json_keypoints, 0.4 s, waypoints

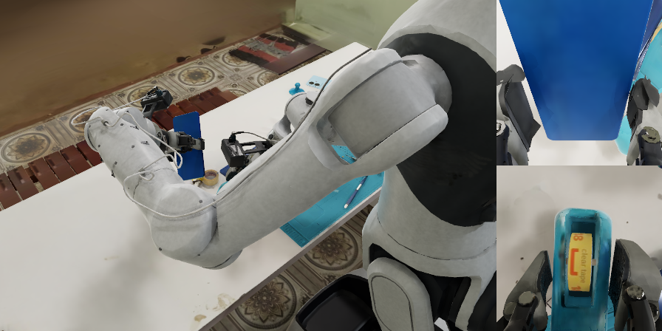R 320 221 94, 24 66 -71, 94 -34 1, 48. L 465 256 149, 19 -70 -68, -72 -57 39, 73. Camera -206 626 812, 55 -46 -69, -64 -77 0
{"right": {"points": [290.2, 142.6, 179.3, 287.6, 233.1, 93.4, 351.5, 209.7, 93.8]}, "left": {"points": [443.0, 340.8, 230.9, 431.8, 229.5, 167.1, 498.9, 282.9, 130.4]}}

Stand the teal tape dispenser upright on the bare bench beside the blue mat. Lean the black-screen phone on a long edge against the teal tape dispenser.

{"right": {"points": [285.1, 199.4, 151.5, 281.0, 283.7, 65.2, 306.3, 281.1, 65.3]}, "left": {"points": [443.4, 340.2, 230.9, 447.1, 240.4, 159.4, 484.7, 270.4, 138.6]}}
